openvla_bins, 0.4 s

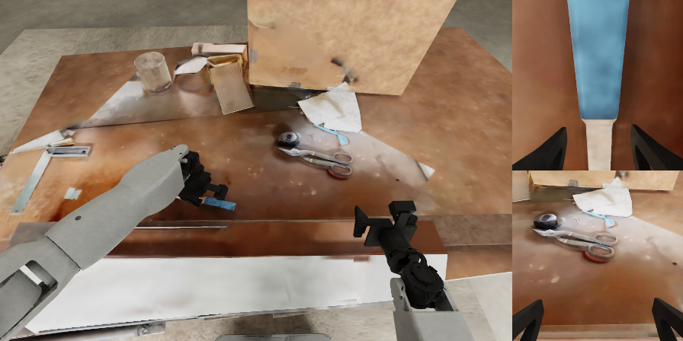R 308 103 656, 0 -57 82, 100 0 0, 89. L -188 90 845, 1 56 83, -32 79 -52, 51. Base. Camera 787, -1 -56 -83

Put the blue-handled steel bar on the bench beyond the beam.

128 128 128 128 128 128 253 129 132 137 128 128 128 144 128 128 128
